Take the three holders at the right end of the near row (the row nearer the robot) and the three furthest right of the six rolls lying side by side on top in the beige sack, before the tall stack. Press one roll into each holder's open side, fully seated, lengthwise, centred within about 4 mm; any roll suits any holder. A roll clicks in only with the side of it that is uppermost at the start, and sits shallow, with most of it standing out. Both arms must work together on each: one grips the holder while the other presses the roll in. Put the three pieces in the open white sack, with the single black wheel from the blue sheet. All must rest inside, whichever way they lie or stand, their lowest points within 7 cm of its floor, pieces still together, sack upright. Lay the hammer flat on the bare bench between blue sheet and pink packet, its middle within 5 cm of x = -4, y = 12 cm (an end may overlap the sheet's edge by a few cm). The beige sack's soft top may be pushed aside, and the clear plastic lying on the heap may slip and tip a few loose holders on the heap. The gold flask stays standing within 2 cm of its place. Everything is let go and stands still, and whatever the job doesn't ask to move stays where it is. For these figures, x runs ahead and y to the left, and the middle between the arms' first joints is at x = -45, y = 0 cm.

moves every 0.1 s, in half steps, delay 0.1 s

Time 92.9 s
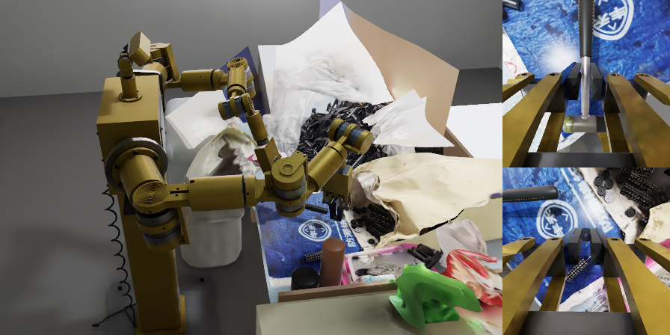C535 R568778576511597521588500453012e521700502 L529792621535593488468499405012e490702700

L479498602502460500490
L479498602500460500490
L477498602500460500490
L480502598500462498490
L481506586500466498490
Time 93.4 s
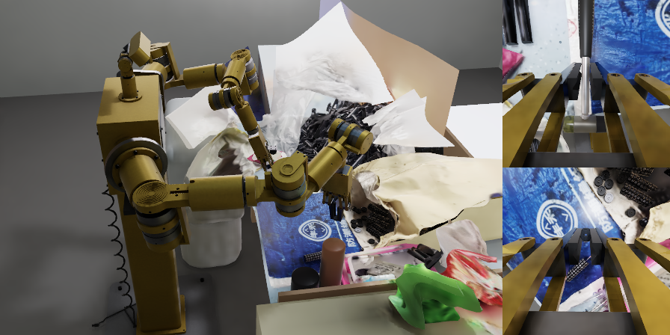C535 R568778576511597521588500453012e521700502 L523792646537593501503500400012e493700711

L487528559500478500490
L494548530500490500490
L496548514
L496540503e504538502
L498530500e504534502
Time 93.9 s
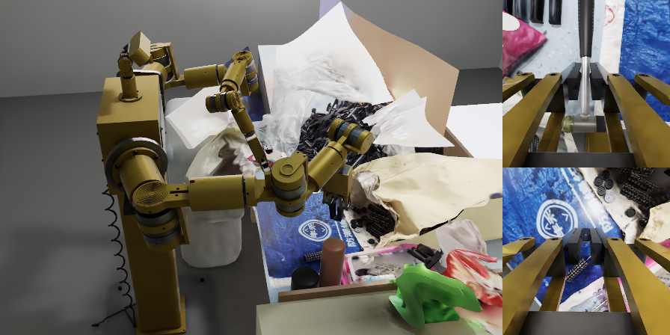C535 R568778576511597521588500453012e521700502 L521800657538592507517500401012e494704716

L496526500
L498512500
hold
hold
hold
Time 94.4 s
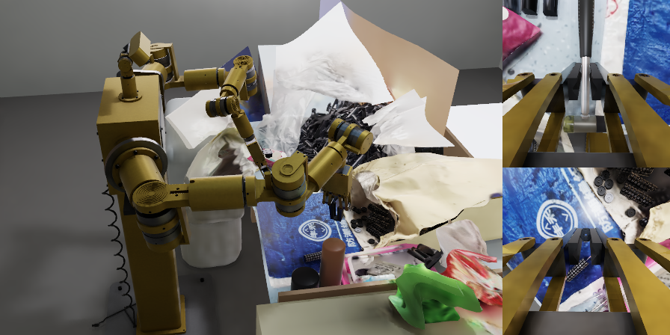C535 R568778576511597521588500453012e521701502 L521804657537593507517500401012e494708716

R493500511502498498500 L500500500500500500529
R483500522504496499500 L500500500500500500529
R464500544506490499500 L498488500500500500524
R448498564510488497500 L498476500500500500507
R431498582515484496500 L496446500
R422498593515482496500 L494422501
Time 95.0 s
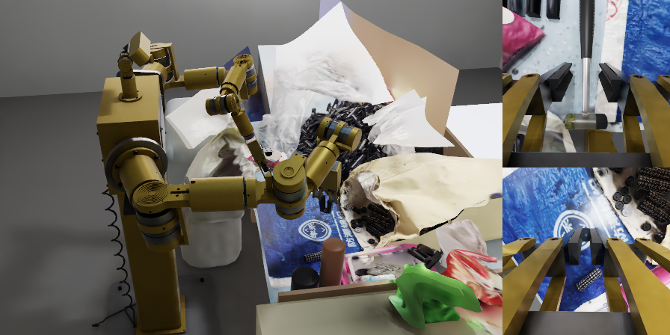C535 R559778588512595528592501460012e522702502 L521800657537593507518500402039e494707718

R420498595515482496500 L497416526494502501500
R419498599517480496500 L496418550490504503500e499476589
R417498599517480496500 L502430583484504502500e493502634
R415498598517482496500 L501446605479504503500
R415500598517482496500 L503452619479500505500
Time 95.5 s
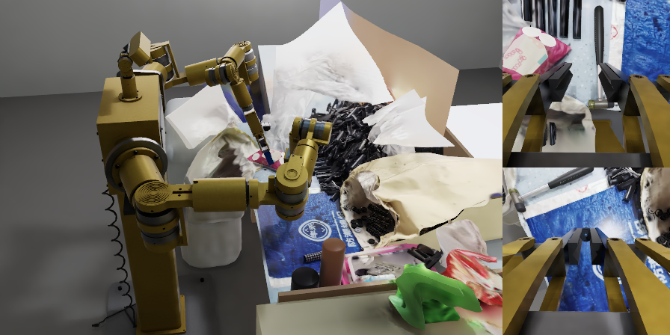C535 R539777614509589545597502475012e522707506 L519781669535594498513492401039e492701737

R415502598515480496500e498534546 L505450620479500505500
R418504591515482496500e496536548 L505456603481500504500
R416506590514482498500 L505462591484498502500e441542605
R417514584512482498500 L506476563490498501500e462538564
R413516588514484498500 L500488536494498503500
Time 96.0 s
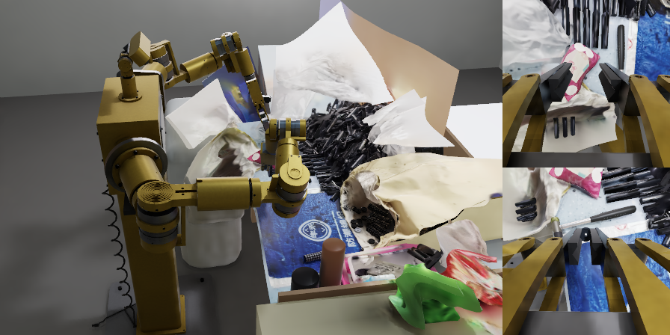C535 R519777638505581558600500491012e521714518 L519770695532593482511478403039e480707771

R404528589514482500500 L500494518
R400536588514480500500 L501498506
R399546584512482501500
R402550577510484501500 Le505516495
R407564565506486501500 Le507520495
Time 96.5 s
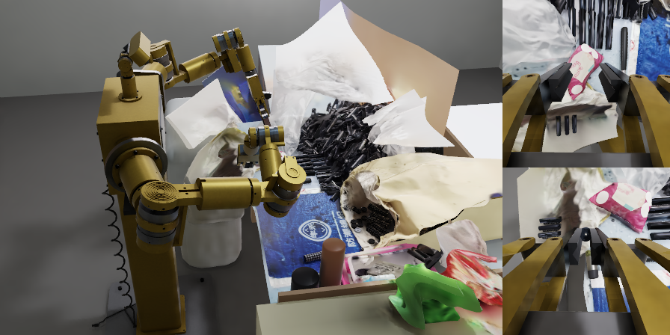C535 R496785662496573569600499506012e516726531 L519769699530593481512476404039e477709775

R412574556504486502500 L499502496
R418590542500488502500e456568549
R421604535494492501500
R424602529494492501500
R432594526494492501500
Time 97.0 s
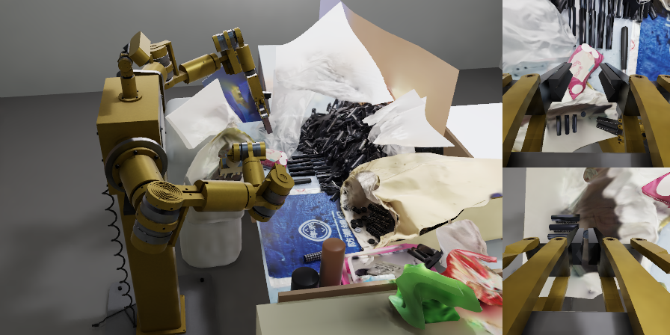C535 R475809675489572568599499517006e506741544 L519769699530593481512476404039e478711775

R449586522494494501500 Le507520493
R500500500500500500500
R500500500500500500500 L500500500
R497514508 L503498506
R492512501 L501498504
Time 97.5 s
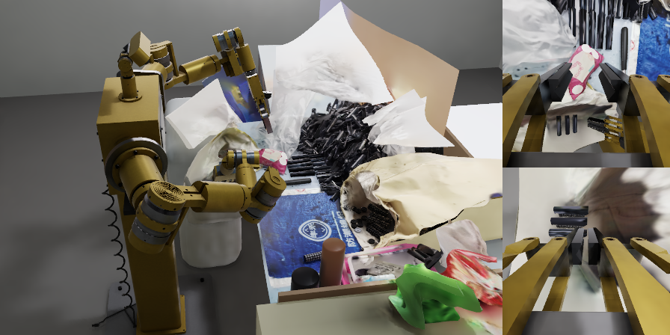C535 R471818678488574566598499519006e501745549 L519769699530593481512476404039e479713774

hold
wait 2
R501492492500500500505
R502482484500500500505
R504460466500500500517
R514444449500502500515
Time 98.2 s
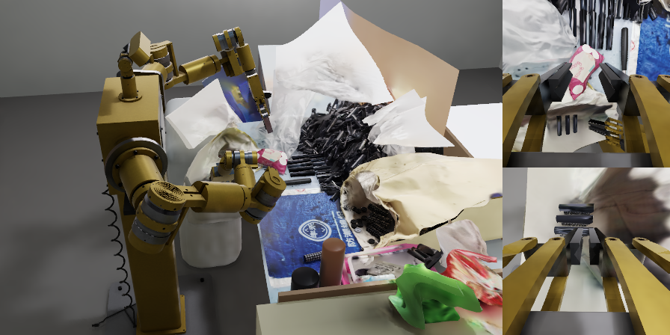C535 R469816675487574566598500520011e502745547 L519769699530593481512476404039e478713774

R530426437500504498516
R537414432500508498509
R540418438500508498509
R534428450500506498505
R528452465500504498505
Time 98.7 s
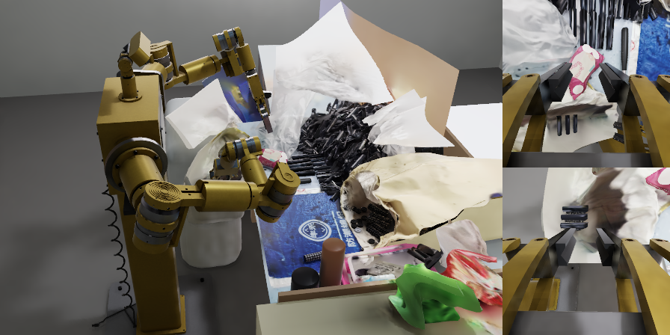C535 R474797659490575566599500515031e513734536 L519769699530593481512476404039e478713774

R519468478500502498500e510490481
R509486491e503502492
R502496500
hold
hold
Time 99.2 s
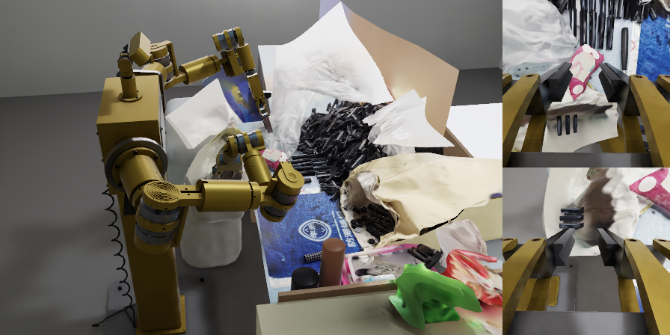C535 R477791656491575566599500513033e515730533 L519769699530593481512476404039e478713774

hold
hold
hold
hold
hold
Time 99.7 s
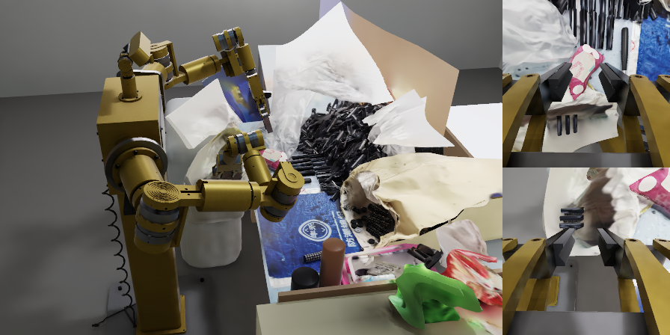C535 R477791656491575566599500513033e515730533 L519769699530593481512476404039e478713774

hold
hold
hold
hold
hold
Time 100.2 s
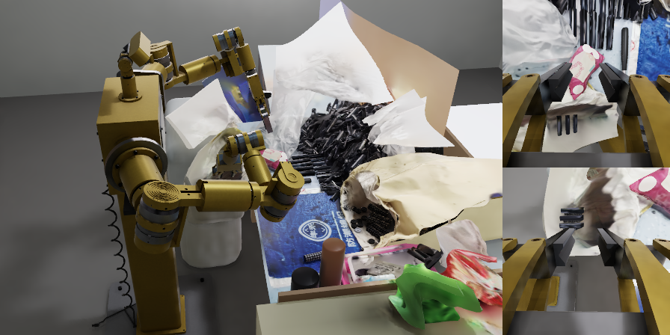C535 R477791656491575566599500513033e515730533 L519769699530593481512476404039e478713774

done
